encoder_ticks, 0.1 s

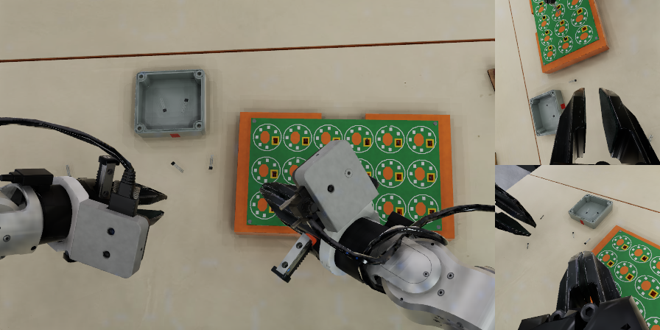R joints -40 -41 35 -26 57 46 -6, 294 17 105, 53 71 -46, 80 -60 0, 1. L joints -95 83 -114 1 -31 -27 -32, 284 130 94, 21 -63 -75, -85 26 -46, 14. Camera 163 -12 690, 26 9 -96, 1 -100 -8
1592,1581,2446,1747,2701,2571,1984,1,972,2992,747,2054,1698,1735,1690,14

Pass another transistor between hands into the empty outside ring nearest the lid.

1506,1547,2503,1827,2661,2580,2137,0,949,2995,725,2078,1757,1747,1600,14
